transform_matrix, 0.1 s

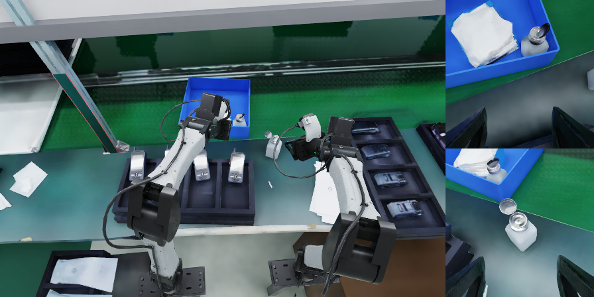R 373 -234 191, 71 33 -62, 37 -93 -7, 64. L 457 22 196, 62 -25 -75, -36 -93 1, 58. Camera -109 39 889, 56 -3 -83, -8 -100 -2
right matrix: 0.600 0.371 0.708 0.373 0.184 -0.926 0.329 -0.234 0.778 -0.068 -0.624 0.191; gripper: 0.064
left matrix: 0.700 -0.362 0.616 0.457 -0.265 -0.932 -0.248 0.022 0.663 0.011 -0.748 0.196; gripper: 0.058

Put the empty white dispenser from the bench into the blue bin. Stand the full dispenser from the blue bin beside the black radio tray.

right matrix: 0.553 0.449 0.702 0.381 0.204 -0.890 0.409 -0.225 0.808 -0.083 -0.583 0.179; gripper: 0.063
left matrix: 0.653 -0.413 0.635 0.479 -0.280 -0.911 -0.304 -0.008 0.704 0.021 -0.710 0.199; gripper: 0.059
